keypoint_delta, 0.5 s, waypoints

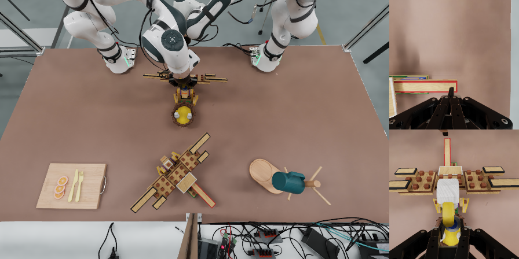R -63 708 495, 3 98 20, 100 -2 -5, 35. L -71 833 834, 0 100 0, 6 0 100, 0. Camera 939, -2 94 34, 100 2 0

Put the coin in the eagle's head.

R492499549529504442458506445 L500500500501501505500501496
